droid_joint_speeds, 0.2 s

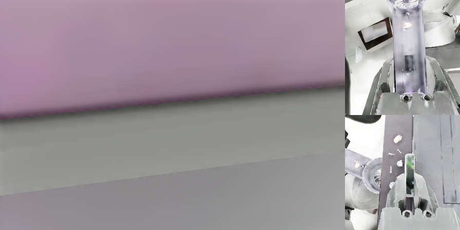R joints -50 -19 82 -14 48 38 -5, 150 106 23, 4 71 -71, 100 -1 4, 10. L joints 71 9 9 -18 8 -13 -34, 16 158 -29, 61 -26 -75, -38 -92 0, 38. Camera 636 -47 394, -82 19 -54, 23 97 0

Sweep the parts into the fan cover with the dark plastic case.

[0.04, 0.01, 0.04, 0.02, -0.04, -0.03, -0.01, 1.00, 0.00, 0.00, 0.00, 0.00, 0.00, 0.00, 0.00, 1.00]
